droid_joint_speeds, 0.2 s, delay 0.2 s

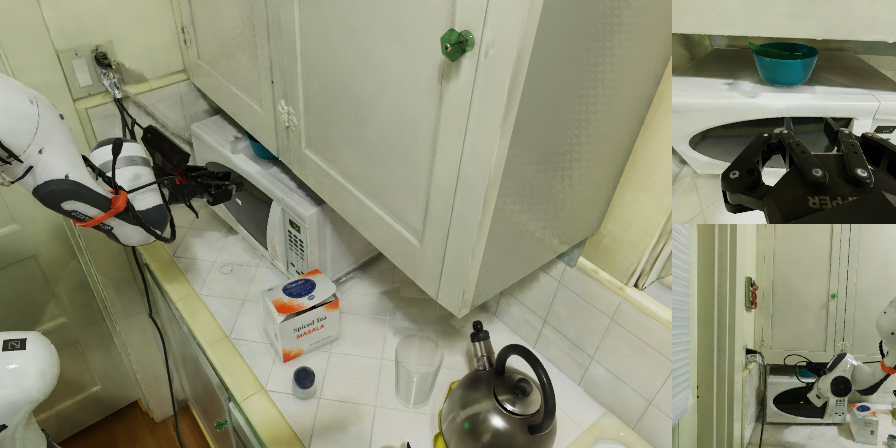R joints 45 -7 -38 -142 -130 142 -38, 605 3 255, 88 -34 -34, -36 -93 2, 44. Camera -120 -636 944, 67 36 -65, 47 -88 0

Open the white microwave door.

[-0.14, 0.34, -0.34, 0.20, 0.30, 0.68, -0.38, 0.30]
